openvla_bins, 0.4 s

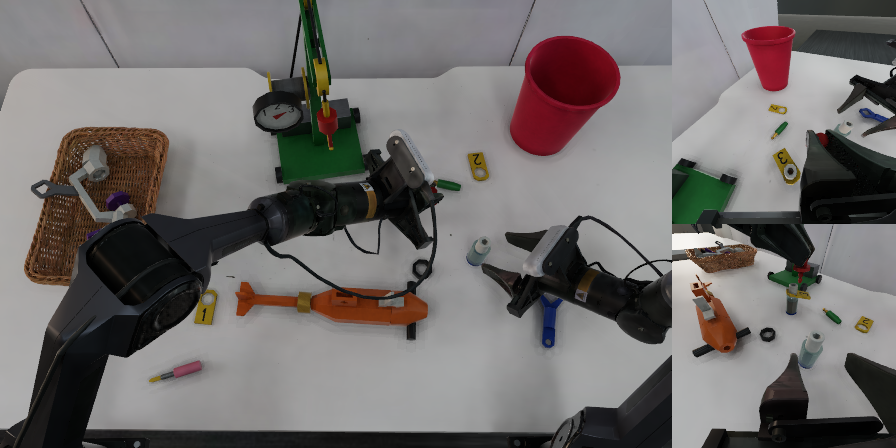R 265 49 852, -65 -29 70, 64 -71 30, 62. L 144 -47 814, 78 -12 61, 43 82 -38, 15. Camera 853, -2 -43 -90

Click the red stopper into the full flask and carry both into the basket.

131 129 124 128 128 128 160 111 121 139 128 124 121 0
